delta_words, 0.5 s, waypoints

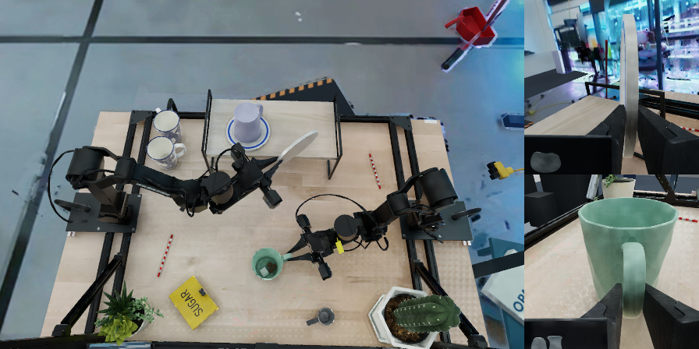R 82 954 163, -90 27 -33, -35 -1 94, 12. L 43 776 378, 80 1 60, 59 15 -79, 7. Camera 1026, 0 92 40, 100 0 0

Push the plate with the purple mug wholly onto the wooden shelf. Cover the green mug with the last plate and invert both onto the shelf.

R right 33 up 73 away 61 cw 5 close 12 L left 8 up 30 near 40 tipnear 46 cw 14 tipright 26 close 7
